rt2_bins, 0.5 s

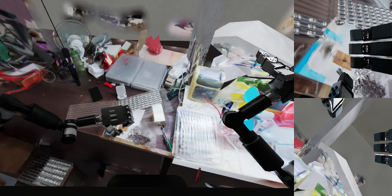R 526 -475 530, 97 20 -13, -21 98 -5, 114, tips -112 -40 144, -161 -173 131, -136 -195 131, -109 -214 123. L 485 147 32, 12 7 -99, 80 -60 6, 20, tips -111 71 127, -95 95 122, -70 112 122, -48 131 116. Base. Camera 42 1 806, 67 0 -74, 1 -100 0

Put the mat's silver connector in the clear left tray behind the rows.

0 128 128 128 128 128 128 0 128 128 128 128 128 128 128 128 128 128 128 128 130 127 124 126 128 130 213 128 128 128 128 128 128 128 128 128 128 128 128 128 128 128
